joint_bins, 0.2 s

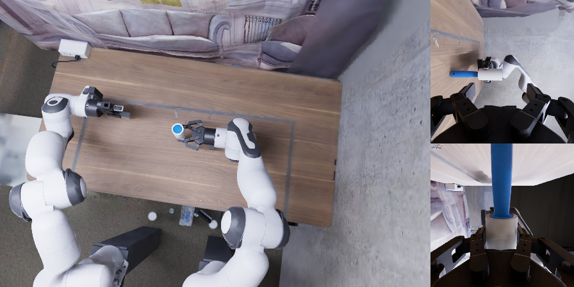R joints -25 49 29 -102 72 106 -9, 610 -6 154, -1 100 -3, -100 -1 1, 46. L joints 11 52 15 -81 -84 67 0, 654 233 220, 0 -100 0, 0 0 100, 85. Camera 348 -203 1426, 18 3 -98, 14 -99 0

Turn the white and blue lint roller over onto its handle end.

128 128 128 128 128 128 128 18 128 128 128 128 128 128 128 255
